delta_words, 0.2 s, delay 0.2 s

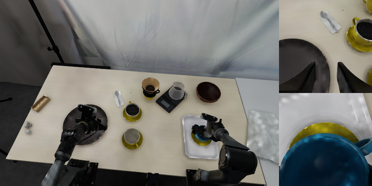R 394 970 360, 8 97 22, 93 1 -37, 91. L -212 832 392, 21 67 71, 96 0 -28, 29. Camera 1023, 1 83 56, 100 -2 0

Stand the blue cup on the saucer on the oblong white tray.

R down 1 away 1 tipaway 0 close 9 L right 0 open 5
